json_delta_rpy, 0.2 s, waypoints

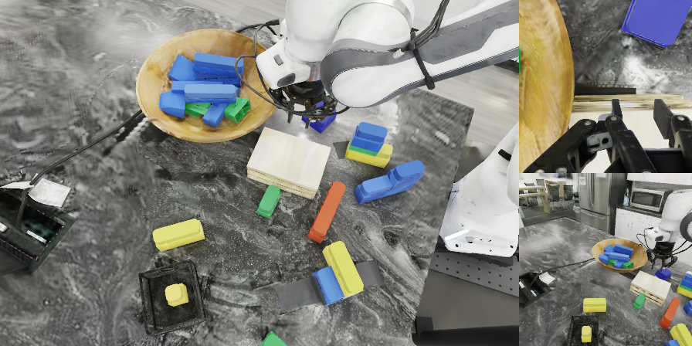R 433 -15 100, -1 -3 -100, -100 6 1, 37. Camera 385 428 697, 13 -43 -89, -95 -31 1

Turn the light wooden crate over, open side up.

{"arm": {"position": {"x": -3.0, "y": 0.4, "z": -5.7}, "rotation": {"roll": 1.3, "pitch": -0.9, "yaw": 0.1}, "grip": 0.42}}
